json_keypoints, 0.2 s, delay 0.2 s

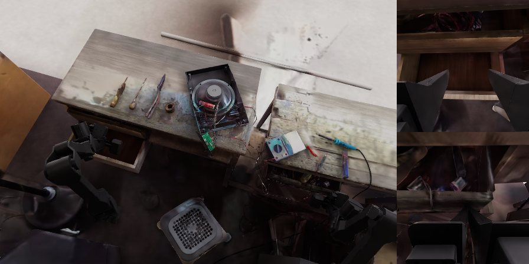R 370 -457 -128, 74 2 -68, 1 -100 -1, 0. L 291 575 -37, 56 7 -83, 4 -100 -6, 61. Camera -11 41 1062, 39 12 -91, 31 -95 0
{"right": {"points": [281.2, -458.7, -47.0, 369.4, -446.9, -128.1, 369.7, -466.9, -128.3]}, "left": {"points": [224.0, 566.0, 62.1, 292.7, 534.4, -39.5, 289.8, 614.8, -34.5]}}

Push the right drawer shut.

{"right": {"points": [315.8, -458.4, -48.3, 410.6, -446.1, -121.6, 410.9, -466.1, -121.8]}, "left": {"points": [223.8, 565.8, 61.9, 292.5, 534.0, -39.6, 289.6, 614.8, -34.6]}}
